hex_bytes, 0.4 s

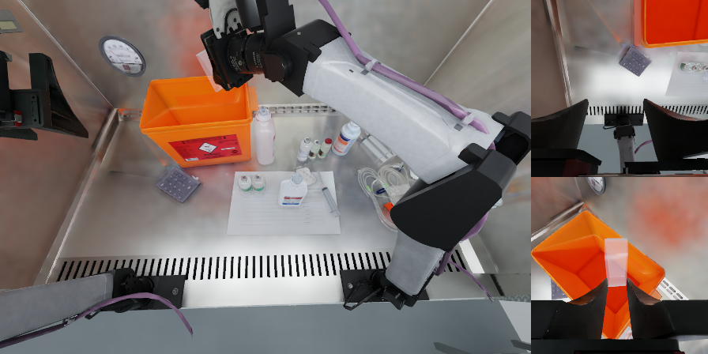R -103 276 400, -69 39 60, 65 0 76, 29. L -363 248 210, 0 88 47, 100 -2 4, 87. Camera 559, 0 90 44, 100 0 0

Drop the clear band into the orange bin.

8137FC8027FF8097F8C9B800800800800800800000
